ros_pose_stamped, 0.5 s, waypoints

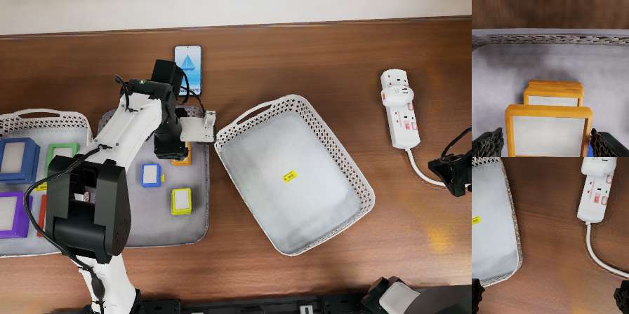R 241 -373 261, 53 23 -82, 24 -96 -11, 88. L 375 148 70, 5 -10 -99, -100 0 -5, 57. Camera 16 28 905, 36 -1 -93, -4 -100 -1
right_pose: {position: {x: 0.2409, y: -0.3728, z: 0.2615}, orientation: {x: -0.948, y: -0.102, z: -0.287, w: 0.090}}
right_gripper: {position: 0.0876}
left_pose: {position: {x: 0.3747, y: 0.1482, z: 0.0696}, orientation: {x: 0.706, y: -0.706, z: 0.055, w: 0.019}}
left_gripper: {position: 0.0570}

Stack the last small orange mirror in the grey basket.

right_pose: {position: {x: 0.2412, y: -0.3726, z: 0.2615}, orientation: {x: -0.948, y: -0.102, z: -0.287, w: 0.089}}
left_pose: {position: {x: 0.3720, y: 0.1492, z: 0.0745}, orientation: {x: 0.704, y: -0.707, z: 0.065, w: 0.022}}
left_gripper: {position: 0.0163}
